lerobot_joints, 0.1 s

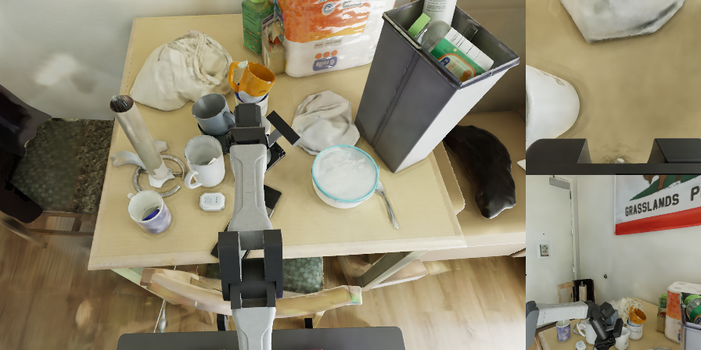R joints 1 155 142 -56 16 51, 576 -7 15, 36 -27 -89, -77 -62 -12, 15. Camera 149 -9 788, 48 -2 -88, -4 -100 0
{"j1.pos": 0.6, "j2.pos": 154.8, "j3.pos": 142.0, "j4.pos": -55.6, "j5.pos": 15.6, "j6.pos": 50.5, "grip.pos": 20}

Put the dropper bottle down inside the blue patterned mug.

{"j1.pos": 0.7, "j2.pos": 151.7, "j3.pos": 141.8, "j4.pos": -57.0, "j5.pos": 14.3, "j6.pos": 50.6, "grip.pos": 10}
